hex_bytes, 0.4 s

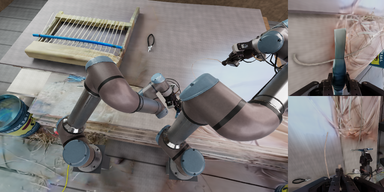R 464 673 573, -41 90 17, -38 0 -92, 2. L 257 1005 433, 55 77 -33, 67 -64 -37, 31. Camera 1107, 1 88 47, 100 -1 0

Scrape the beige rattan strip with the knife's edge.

3767936D77F67FF7E3FFF800800800800800800FFF
